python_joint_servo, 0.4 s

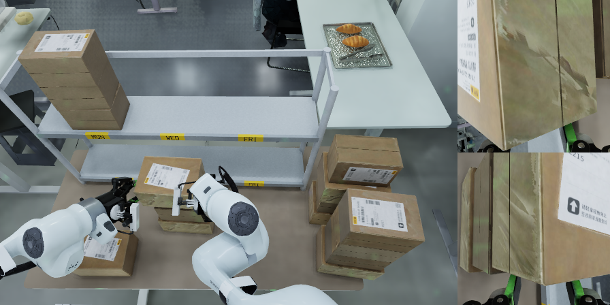R joints 22 -30 19 -149 15 162 -65, 418 -70 270, 54 40 -74, 82 -6 57, 45. L joints -24 -36 -7 -162 0 180 72, 436 142 264, 70 -38 -61, -64 4 -77, 46. Camera -7 -210 1118, 56 6 -82, 2 -100 -6
right.servo_j([0.383, -0.526, 0.323, -2.601, 0.261, 2.832, -1.127])
right.gripper.move(0.045)
left.servo_j([-0.427, -0.626, -0.120, -2.829, 0.000, 3.141, 1.250])
left.gripper.move(0.046)

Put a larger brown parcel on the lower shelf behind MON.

right.servo_j([0.336, -0.476, 0.398, -2.534, 0.224, 2.821, -1.060])
left.servo_j([-0.479, -0.658, -0.047, -2.834, 0.005, 3.118, 1.289])
